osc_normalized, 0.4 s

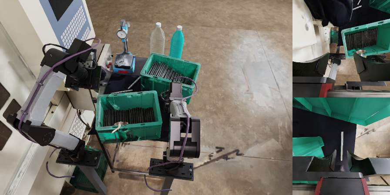R 299 -210 60, 60 1 -80, 1 -100 -1, 39. L 199 176 301, 47 2 -88, 2 -100 -1, 87. Camera -326 -149 956, 61 8 -79, 13 -99 0

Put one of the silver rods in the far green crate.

[0.003, 0.019, -0.068, -0.006, -0.004, -0.001, 0.12, 0.000, 0.000, 0.000, 0.000, 0.000, 0.000, -1.00]
